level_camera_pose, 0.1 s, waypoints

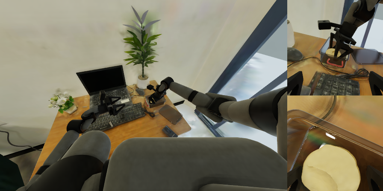R 84 553 476, -28 94 21, 71 6 70, 76. L -144 421 352, 85 7 52, 52 -15 -84, 80. Base. Camera 576, 0 72 70, 100 0 0
R521638369472594521571506570076 L464605338585507552552485416080 B500500500

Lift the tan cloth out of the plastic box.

R521638369472594521571506570077 L465605338586505551551485415080 B499500500
